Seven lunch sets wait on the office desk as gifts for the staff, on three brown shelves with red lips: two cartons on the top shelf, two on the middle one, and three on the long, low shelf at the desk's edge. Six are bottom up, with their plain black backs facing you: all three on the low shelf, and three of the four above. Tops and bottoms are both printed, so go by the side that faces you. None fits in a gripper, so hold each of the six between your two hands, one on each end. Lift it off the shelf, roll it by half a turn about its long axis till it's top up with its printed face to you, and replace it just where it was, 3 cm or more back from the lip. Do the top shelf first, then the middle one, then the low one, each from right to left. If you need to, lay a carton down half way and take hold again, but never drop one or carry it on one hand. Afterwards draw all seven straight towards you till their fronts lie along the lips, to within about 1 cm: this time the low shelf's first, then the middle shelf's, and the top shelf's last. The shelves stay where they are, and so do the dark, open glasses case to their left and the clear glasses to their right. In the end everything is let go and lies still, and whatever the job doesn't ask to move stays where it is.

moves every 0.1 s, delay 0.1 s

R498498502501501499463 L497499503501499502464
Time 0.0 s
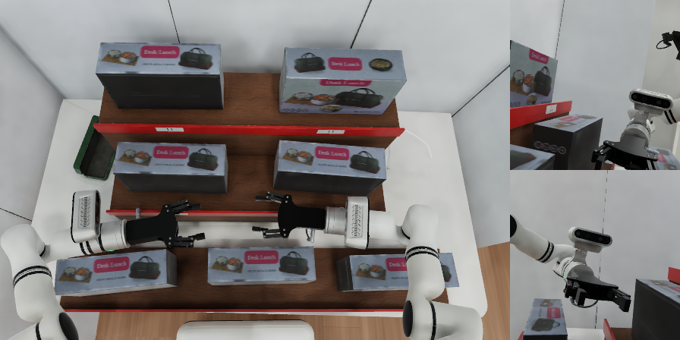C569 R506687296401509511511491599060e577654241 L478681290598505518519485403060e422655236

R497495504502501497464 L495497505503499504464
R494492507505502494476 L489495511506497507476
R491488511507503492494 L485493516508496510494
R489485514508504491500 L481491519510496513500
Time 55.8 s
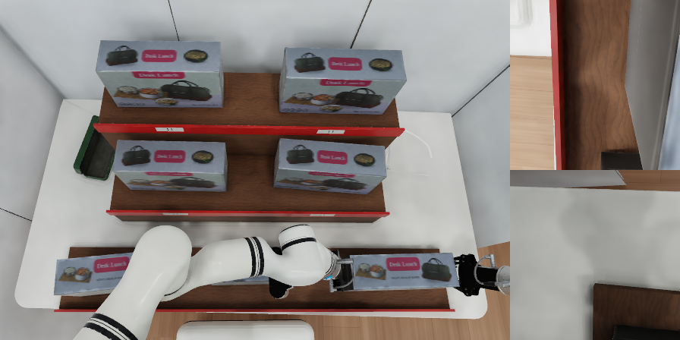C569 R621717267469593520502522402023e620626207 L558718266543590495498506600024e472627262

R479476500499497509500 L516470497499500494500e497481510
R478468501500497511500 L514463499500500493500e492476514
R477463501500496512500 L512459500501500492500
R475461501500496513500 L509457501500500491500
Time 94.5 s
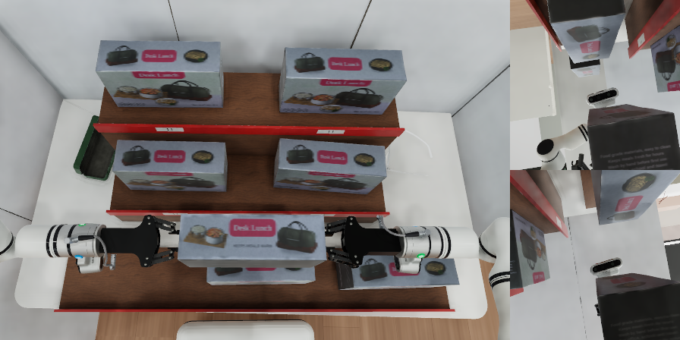C569 R533660276400500502498502400023e606643227 L474660277600500499501470596023e397641228

R496497496551498503500 L506497497551501500500
R495498496550498503500 L505497497551501499500
R495497496550499503500 L505497497550501499500e515515501
R495498496550499503500 L505497497550501500500e516515501
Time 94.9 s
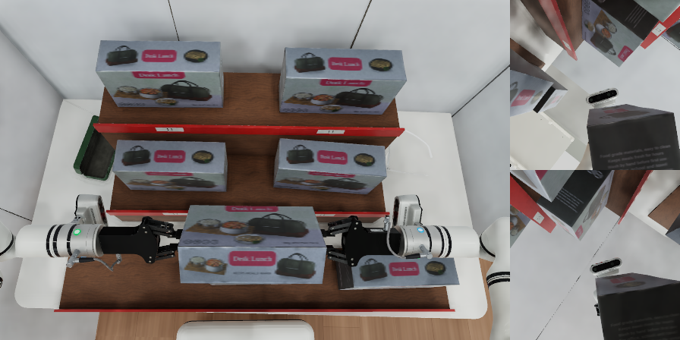C569 R533660276400500502499566425023e604645227 L474660277600500499500416554023e400644228

R496498496551498503500 L506497497551501500500
R495498496551498503500 L505497497551501500500
R495498496551499503500e488509500 L505497498552501500500
R495498496550499502500e488509500 L505497498551501500500
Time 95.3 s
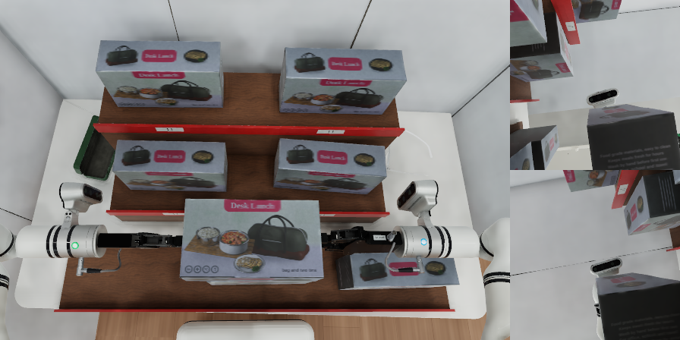C569 R533660276400499501499600495023e601647227 L474660276600500500500402478023e404648227

R495498496550499502500 L505497498551502500500
R495498496550498503500 L505497498551502500500
R496499497550498503500 L505497498551501499500
R495499497550499503500 L505497498551501499500
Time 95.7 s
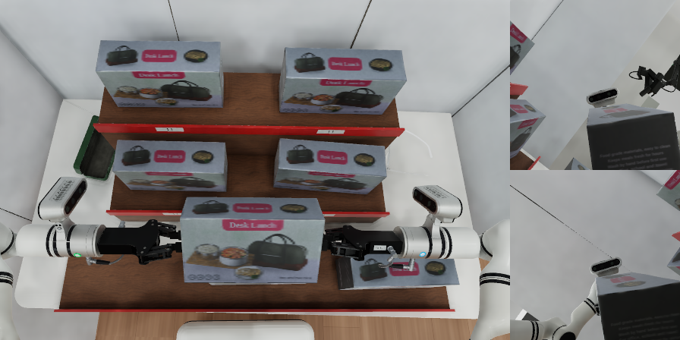C569 R533660276400500501500574568023e598650227 L474660276600500499500448415023e407650228

R495498497550499503500 L505496498550501500500
R496498497550499502500 L505496498550501500500
R491500497528498497500 L499499498529501503500
R485501496505498492500 L493501497506501505500
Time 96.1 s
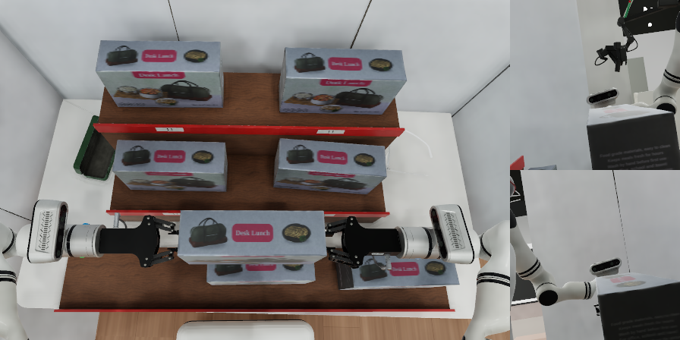C569 R533660276400501501501512599023e596651227 L474660276600500500500516401023e409651229

R478502495501497488500 L486502496501500508500
R474502494502497485500e505498495 L481502495500499510500
R471501494502497484500e505497500 L479502494501499511500
R470499493502496484500 L479501494501499511500
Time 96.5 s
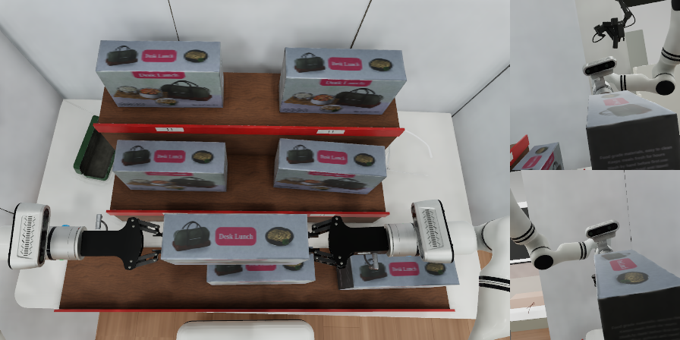C569 R525662275402522499501511599023e597651225 L466662275599514502500518402023e403647226

R467498494503496484500 L478501494501499512500
R464497494503496485500 L477501494501498513500
R462497494503495486500 L475500493501498513500
R459495494503495487500 L475500493502498513500e481479485
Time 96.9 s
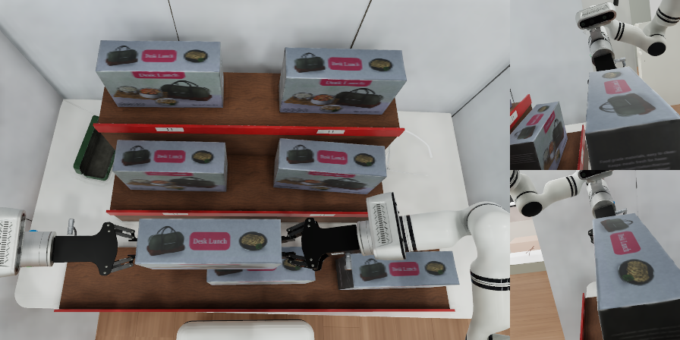C569 R513666274414551495501512599023e596648234 L452665273593536507501517402023e395640220

R458495494503495488500 L475500494501498514500e482477485
R457495495503495489500 L475500493501498514500
R456495495503495491500 L476501494501498513500
R454496495503495493500 L476503494500498513500
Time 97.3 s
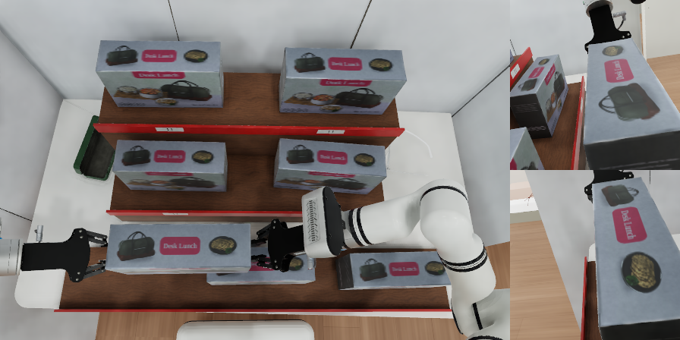C569 R500669273429570491499512599023e589642249 L439668272581557512502518402023e389632214

R454498495503496494500 L477505494501498513500
R453500494502496495500 L478506495501498512500
R453503494502496497500 L480509495500499510500
R454505494502497499500 L482511495500499509500
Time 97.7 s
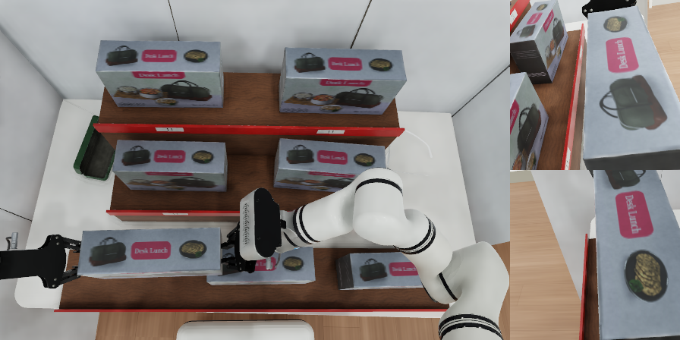C569 R489673272440579490497511599023e578637260 L427673270568572515503518402023e386628210

R455505493501497500500 L484512495501499509500
R455508493501497501500 L485514496501499508500
R456510493501497501500 L487517497501500507500
R458510493500498502500 L490518497500500505500
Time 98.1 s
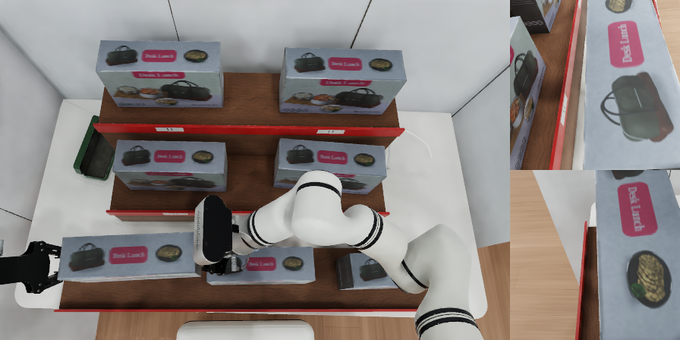C569 R476683272449585489496510599023e564635264 L414682268552584518504518402023e386626206

R459512492500498503500 L493519498500500504500
R461514492500498503500e480495501 L495521498501500504500
R462515492500498504500e484494502 L498523499501500503500
R463515493500498505500 L500525499500500502500
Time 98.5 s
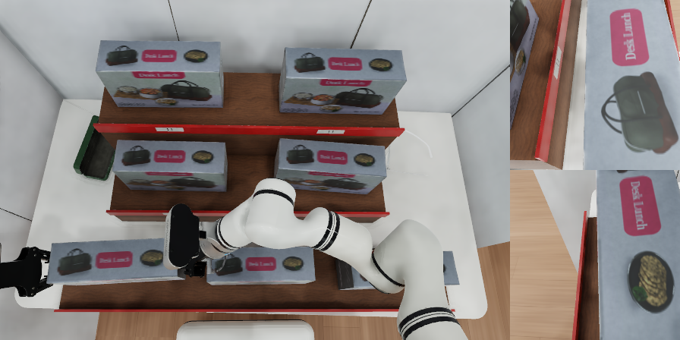C569 R468692271452587489494510599023e556634264 L406691268542589519505518402023e386627203

R465517493500499505500 L502526500500500502500
R466518492499499506500 L504527500500500502500
R469518492499499506500e488499498 L508527501501500502500
R473514492499500505500e490495500 L512523502501501500500
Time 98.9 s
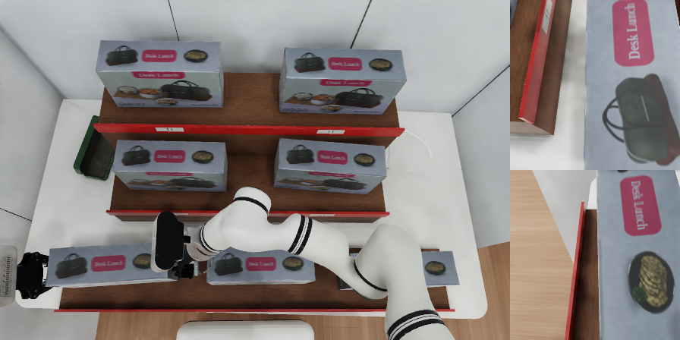C569 R462705271454588488493510599023e550635262 L400703267532593519507518402023e389631202

R475505494499500506500 L515517503501501498500
R477503493499499507500 L516513504501501498500
R478502492499499506500 L518511503501502498500
R479501492499500506500e496495502 L519509504501502497500
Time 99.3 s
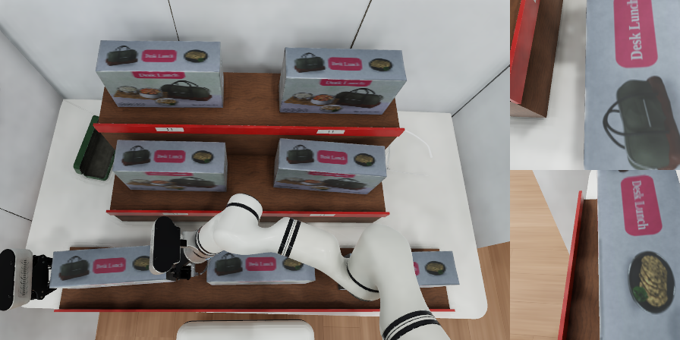C569 R460712271455588488493510599023e547635262 L398712266526595519507518402023e391634200

R479498493499500506500e497493504 L519507504501501497500
R480494496499501506500 L520505505501501496500
R480493495499501506500 L521503505501502496500
R480494493499500506500 L520503504501502495500
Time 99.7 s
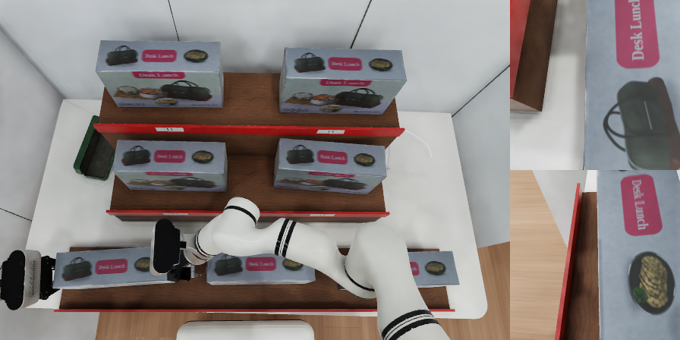C569 R460716271455588488493510599023e546633262 L397715266523595519507518402023e392636200

R481495493499500506500 L521503504502502495500
R482495493499500506500e498494503 L521504504501502495500
R482494493499500506500e499492505 L521503504501502494500
R483492494499500506500 L522499505502502494500
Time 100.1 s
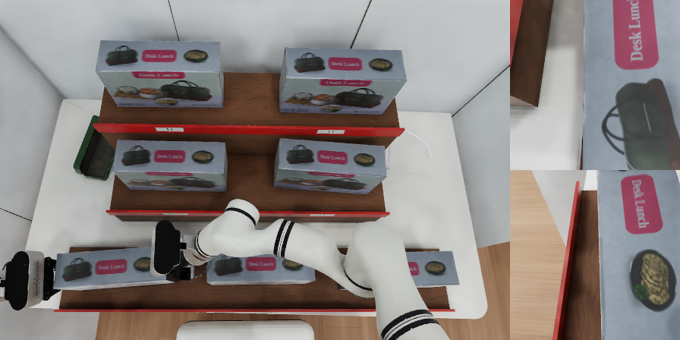C569 R459718271454588488493510599023e546633263 L396718266522596519507518402023e392637200

R483491493499500505500 L523498505502502494500
R484491493499500505500 L523498504501502494500
R484491493499500505500 L523497504501502494500
R484491493499500505500 L523497505501502494500
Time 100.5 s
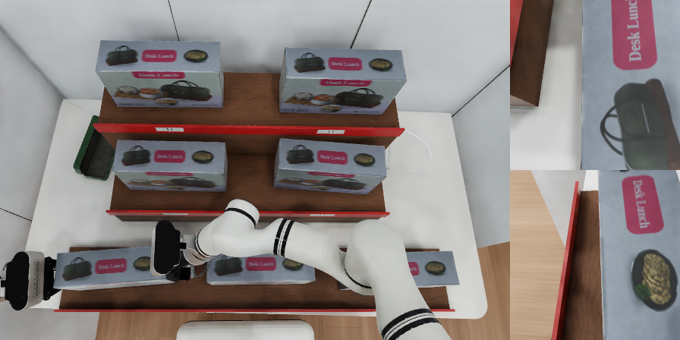C569 R459718271454588488493509599023e545632263 L396718266522596519507518402023e392637200

R484491493499500505500 L523498505501502494500
R484491493499500505500 L523498504501503494500
R484491493499500505500 L523498504501502494500
R484491493499500505500 L523497504501502494500
R494496497497500502500 L510499502498501497500
R505501501495500499500 L497501499495501499500
R511497501497500499500 L491497499497501499500
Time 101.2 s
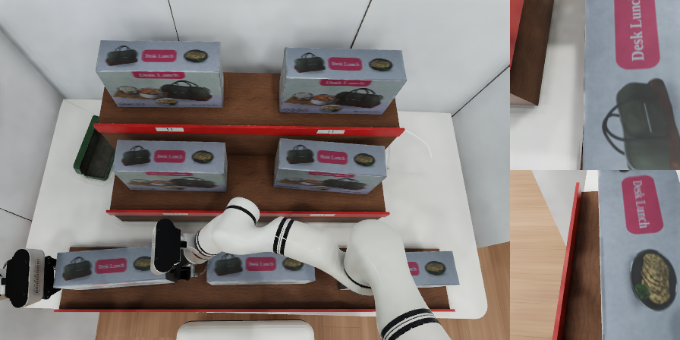C569 R459718271454588486493512599023e546631264 L396718266523596517507516402023e392636202

R516494501 L485492498
R518478503501500502500 L483481499499500503500
R517463504502500503500e534480517 L486471501498501504500
R524458506504500503500e538474517 L493465503498502504500
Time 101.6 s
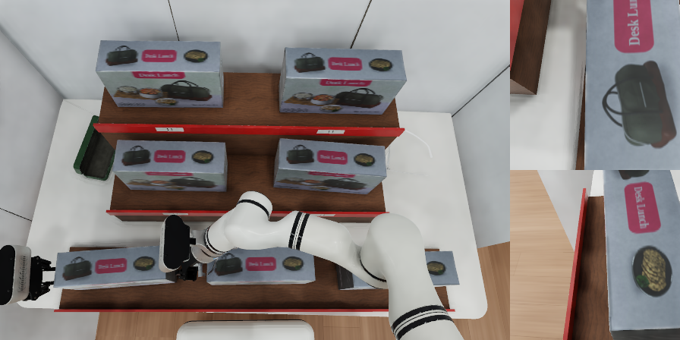C569 R464711270452586485493513599023e553629266 L391713266522597514507513401023e389632204

R531459508505501501500 L497464502498501504500
R541466508504501499500 L507467503498502502500
R546470508504501499500 L514470503497502500500
R544479507503501498500 L520477504
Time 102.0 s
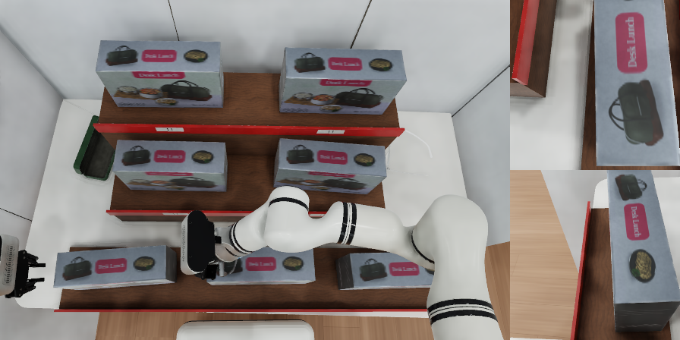C569 R479693271451586490493508599023e571619270 L393698266519598509505508401023e385626207

R539486506502501498500 L521484505499501499500
R536489504502501498500 L522487504498501498500
R536491503502501498500 L526489504499502498500
R537493503502501498500 L531492504499502498500
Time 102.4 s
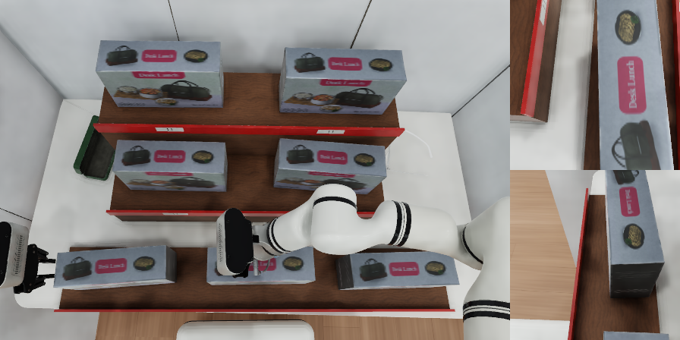C569 R493687271452588492493505600023e585614268 L403692268521597507505506400023e385624211

R538495504502501498500e530497488 L532494503498501498500
R537496503502501498500e529498486 L534495504499502497500
R537498501501502497500 L536497504499502497500
R536498501501501497500 L536498504499502497500
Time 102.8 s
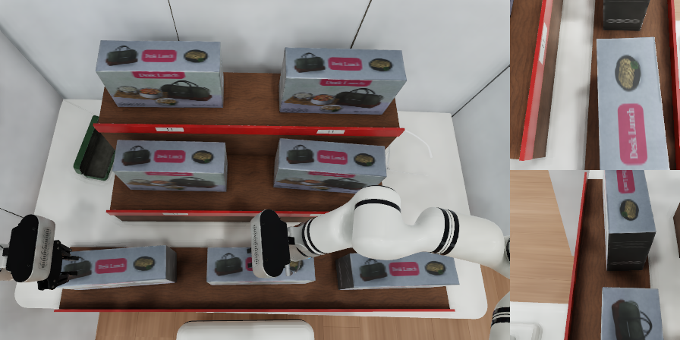C569 R506685272454589495494503600023e595611263 L415690269524597505505504400023e386625216

R535498502 L536498504499502497500
R535499501501501498500 L536498503499501497500
R535500501502502498500 L537499503499502498500
R534500501 L537500503499502498500
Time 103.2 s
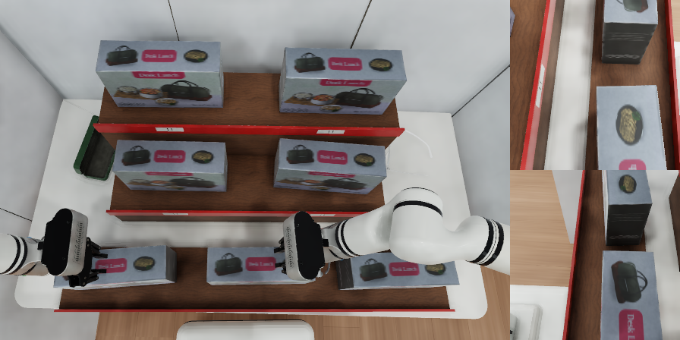C569 R521684271457590497494500600023e606608254 L432690269528596503505501400023e388629223

R534500500501501498500 L536500504499502498500
R533500500 L535500503500502497500
R533501499501501498500e519499475 L536500503500502497500
R534502499502502498500e519500473 L537500503
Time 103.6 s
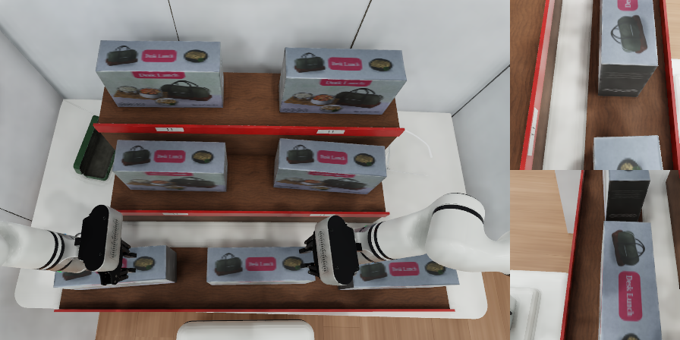C569 R533684271458591499494498600023e614605246 L444690270531595501504500400023e392632230

R533502498 L537499504500501498500
R533502498501502498500 L537500503
R533502499501502498500 L537501503500502498500
R532502498501501499500 L537500502500502497500
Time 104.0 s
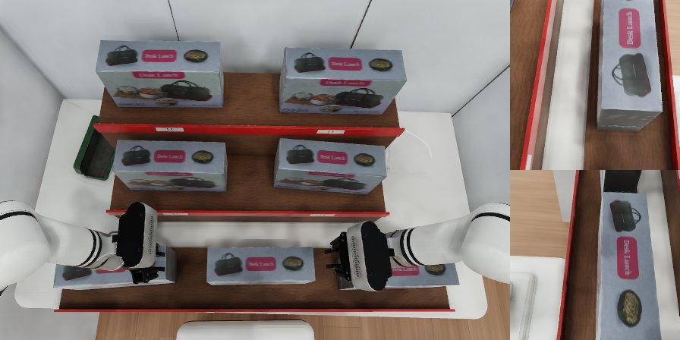C569 R545684271460592502494496600023e620604236 L459690270533594500504498400023e398635238

R533502499501502499500 L537500502
R533502498501502498500 L537500502500501498500
R532502498501502498500 L538500502500502498500
R532502497501502499500e507499474 L537501502499502498500
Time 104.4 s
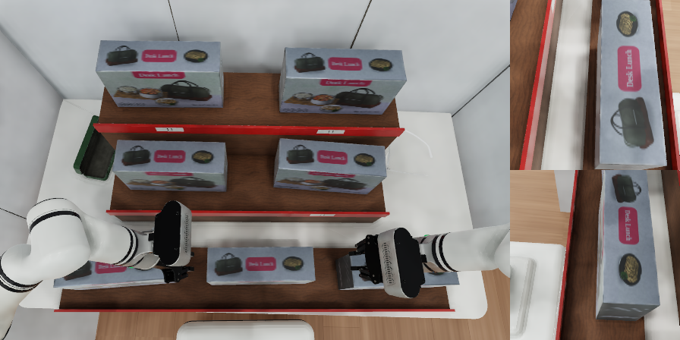C569 R560685270461592505495493600023e624601224 L476691270536593498504497400023e408638247

R532503497501502499500e506500474 L538501501
R532505495501502499500 L537501501500501498500
R532504496 L537501501
R532504497501502499500 L537502501500500498500
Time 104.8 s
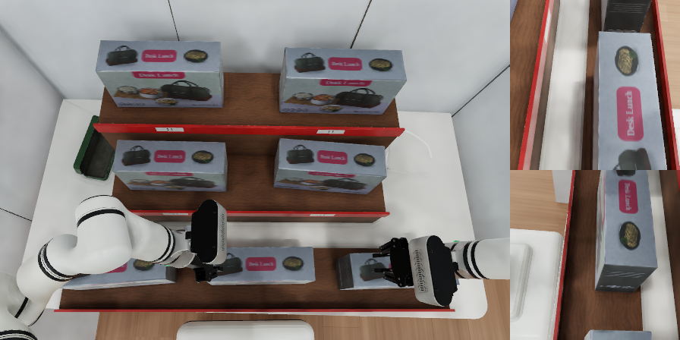C569 R572686269462592508495490599023e625600215 L491691270538593497503496400023e418640253

R531504496 L538501500
R530504495501502499500 L537501500
R530504496 L537502500500502498500
R530505496501501499500 L537502499
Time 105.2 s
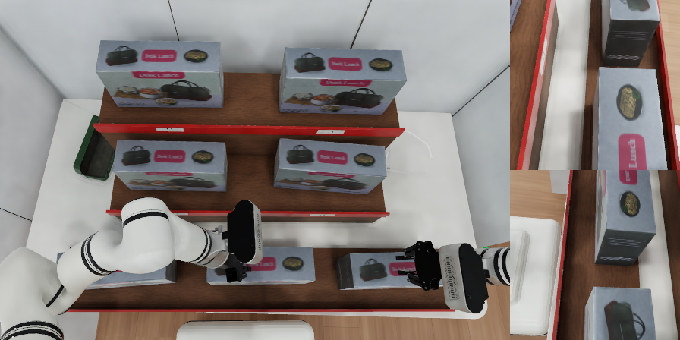C569 R585687268463592510496487599023e626599208 L506692270540592497503495400024e429641257

R530505496501501499500e500508486 L536502499
R529505495501502499500e500509487 L537502499500501498500
R528507495 L537503499
R529507495501501499500 L537503498e522489512
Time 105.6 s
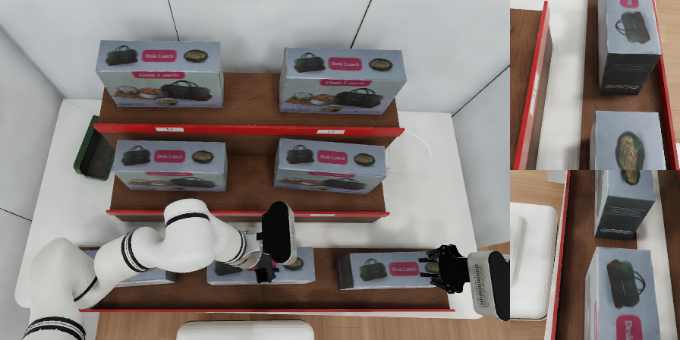C569 R596689267465593513497485599023e625601204 L518693270541591496503495400024e439641260

R528507496 L537503498e521485513
R528508496501501500500 L536502500500501499500
R527508496501501500500 L536503499
R527508496501502499500 L537503498500501498500
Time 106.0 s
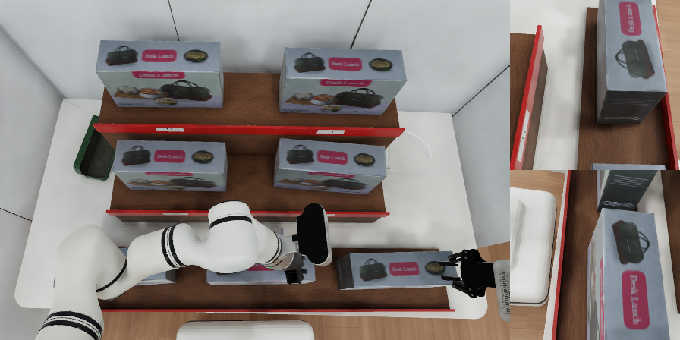C569 R609692265466593516497482598023e625604201 L535695269542591495503494400024e450637263

R516505497 L523501498e510486508
R514505497e499509498 L519501499e508483510
R517506497501500500500e499511500 L519503503
R516508497 L522502499
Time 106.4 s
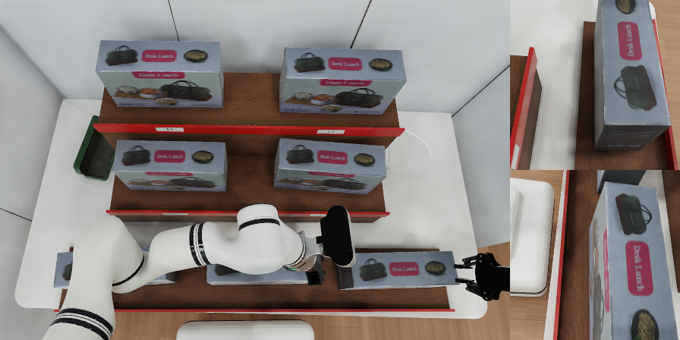C569 R617694264467593518498480598023e625606201 L544696269543590495503494400024e457633265

R508505498 L514501497
R507503499 L511500499e505487506
R508504498500500499500 L512501501e505484507
R508504497 L511500502
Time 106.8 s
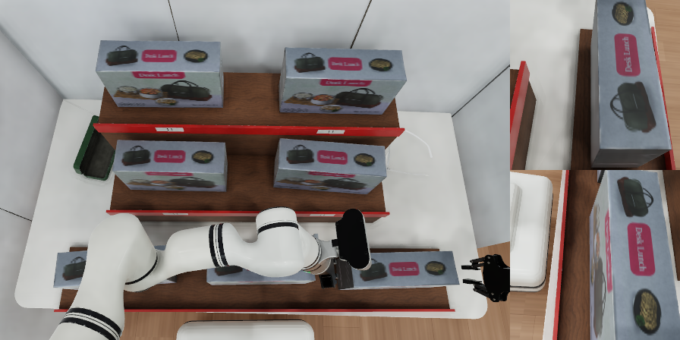C569 R621696264468593518498480598023e625608202 L549697267543590495502493400024e461630265

R507504498 L509500501
R506504498 L508501499500500499500
R504503498500500500500 L508500499e502489504
R505503498 L507500500e503486505
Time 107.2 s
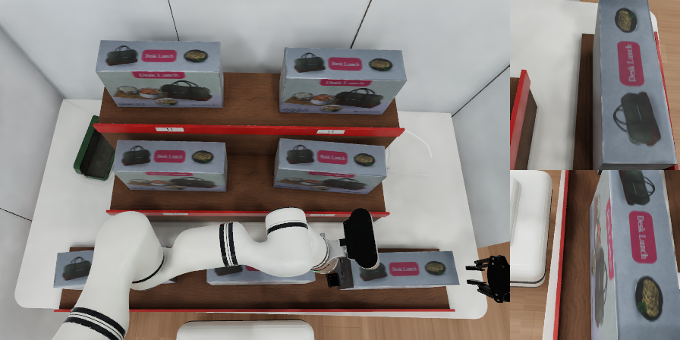C569 R624697264468593519498480598023e625609202 L553698267543590495502493400024e464627266

R505503498 L506499502
R504502498 L505500501
R502502498 L503500500
R500501498 L502500499
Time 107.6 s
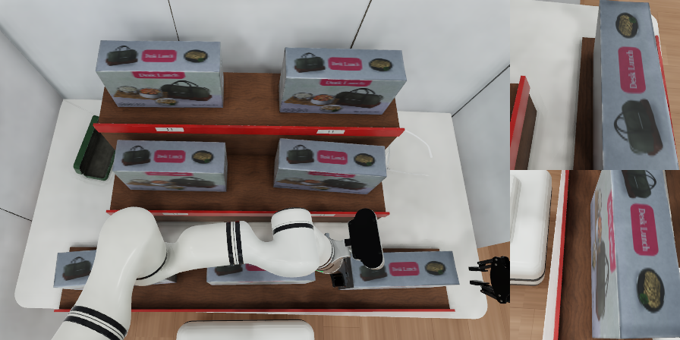C569 R626698263469593519498479598023e625609203 L555698268544590495503494400024e465624267

R499501498
R500501498 Le500495502
Le500495502
L500499502
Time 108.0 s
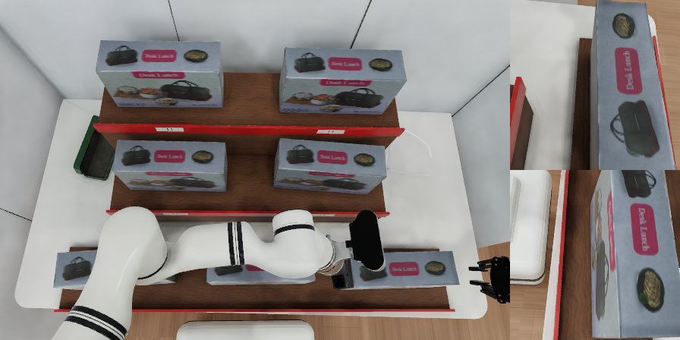C569 R626698263468593519498479598023e625609203 L555698267544590495502493400024e465624267

hold
hold
hold
hold
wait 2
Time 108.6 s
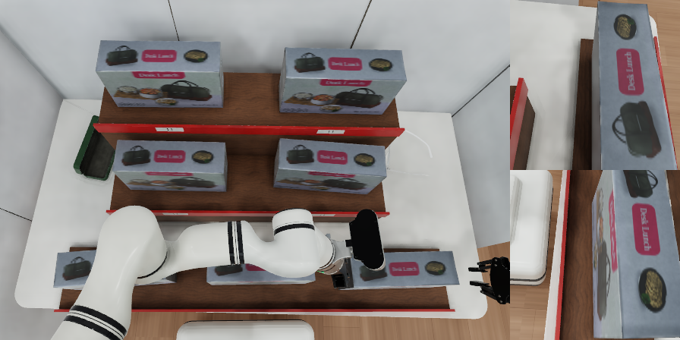C569 R625698263468593519498480598023e625610203 L555698267544590495502494400024e465623267

R500505502501500500500 L500506500
R500511503 L500511500
R499521506 L500522498
R499528510 L501530497
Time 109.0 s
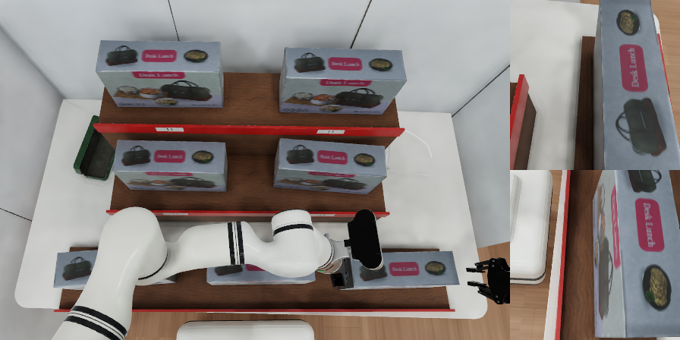C569 R626701263469593519498479598023e624612204 L555701268544590496502494400024e466625266

R498531512500499500500 L501533496e503508495
R498531512 L501532497e504506496
R494523510 L503524498
R491516507 L506518497
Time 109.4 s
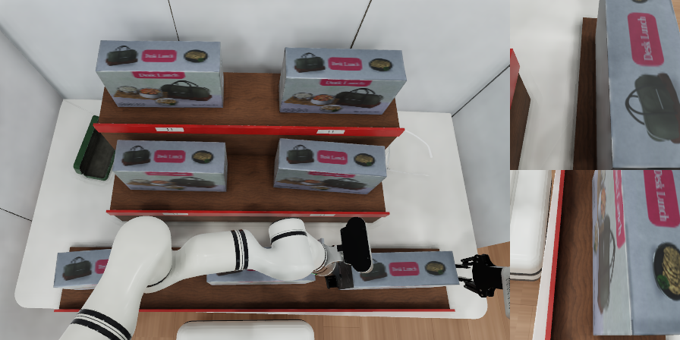C569 R625715267469593518497480598023e623620209 L556715268544590496502494400024e468628263

R488509504 L510510497
R486504502 L512505497
R484500501501499502500 L515498496499500497500e510492500
R483499501501498504500 L515494495499500496500e506490503
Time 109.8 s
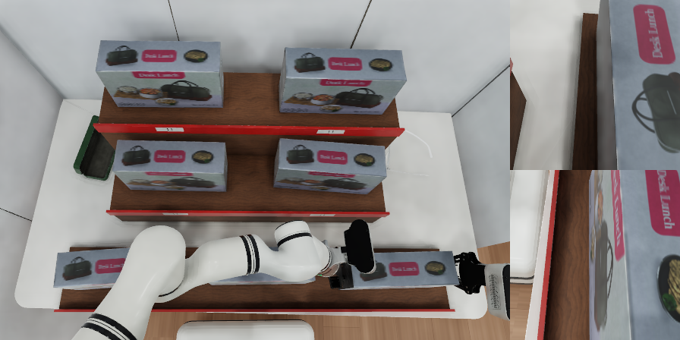C569 R622717268469593519498479598023e622622209 L558718267544590496502494400024e471630261

R484498495500499504500 L513493493499500496500
R486498489500500504500 L512493489500501496500
R487498483500500504500 L512493485500501496500
R487498483500500503500 L513493484500501496500
